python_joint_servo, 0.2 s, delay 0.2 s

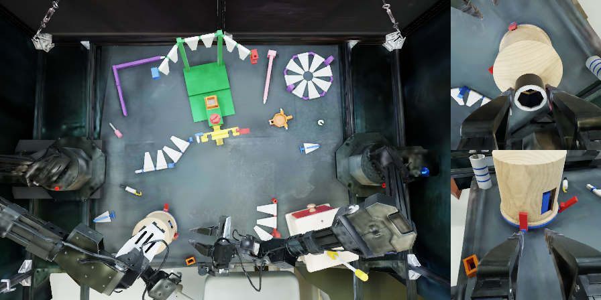R joints 34 38 12 61 -50 -36, -205 89 67, 15 95 -26, 99 -16 0, 24. L joints -35 -1 15 0 76 6, -189 198 167, 0 1 -100, -74 67 0, 36. Camera -20 6 857, 9 -2 -100, -1 -100 2
right.servo_j([0.587, 0.659, 0.205, 1.062, -0.877, -0.625])
right.gripper.move(0.024)
left.servo_j([-0.610, -0.020, 0.265, -0.004, 1.334, 0.101])
left.gripper.move(0.036)

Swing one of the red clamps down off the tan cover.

left.servo_j([-0.602, -0.018, 0.261, 0.000, 1.329, -0.090])
left.gripper.move(0.000)
